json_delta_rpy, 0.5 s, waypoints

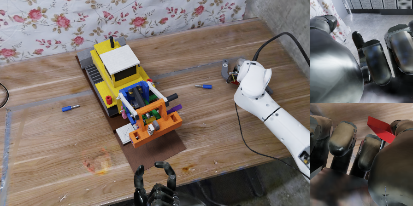R 630 -403 57, 41 27 -87, -53 85 1, 14, tips 53 -142 239, 54 -167 239, 48 -134 149, 70 -130 139, 78 -143 115. L 282 40 294, 77 9 63, -24 -87 43, 29, tips -26 137 239, -26 174 239, -7 147 143, 14 148 139, 24 161 123. Camera 64 92 893, 54 -16 -83, -29 -96 0

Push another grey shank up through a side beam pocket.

{"right": {"position": {"x": -81.2, "y": 112.7, "z": 121.1}, "rotation": {"roll": -21.2, "pitch": -12.3, "yaw": 23.6}, "grip": 0.00, "thumb": {"thumb_x": 0.0, "thumb_y": 0.1, "thumb_z": 0.1}, "ring": {"ring_x": 0.0, "ring_y": 0.0, "ring_z": -0.1}}, "left": {"position": {"x": 0.1, "y": -0.1, "z": 0.1}, "rotation": {"roll": 0.1, "pitch": 0.0, "yaw": 0.0}, "grip": 0.33, "thumb": {"thumb_x": 0.1, "thumb_y": 0.2, "thumb_z": -0.1}, "index": {"index_x": 0.1, "index_y": -0.4, "index_z": -0.2}, "middle": {"middle_x": 0.0, "middle_y": 0.1, "middle_z": -0.1}}}
